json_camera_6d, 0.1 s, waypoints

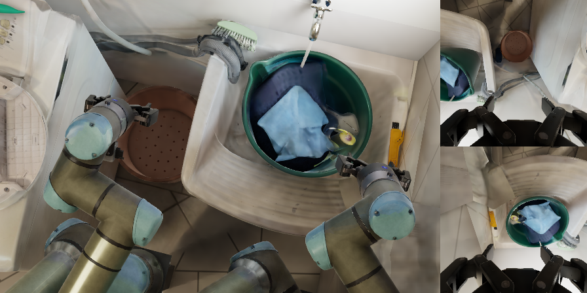R 322 32 1311, 10 -29 95, -97 -23 3, 88. L -202 -96 1343, 9 -27 96, -98 -22 3, 88. Camera 1895, 0 -20 -98
{"right": {"position": [0.322, 0.032, 1.311], "rotation": [-0.212, 0.928, 0.305, -0.972, -0.232, 0.031], "gripper": 0.088}, "left": {"position": [-0.202, -0.096, 1.343], "rotation": [-0.202, 0.939, 0.280, -0.975, -0.218, 0.029], "gripper": 0.088}}

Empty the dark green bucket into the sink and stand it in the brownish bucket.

{"right": {"position": [0.322, 0.032, 1.311], "rotation": [-0.212, 0.928, 0.305, -0.972, -0.232, 0.031], "gripper": 0.088}, "left": {"position": [-0.143, -0.116, 1.386], "rotation": [-0.168, 0.967, 0.194, -0.979, -0.187, 0.086], "gripper": 0.088}}
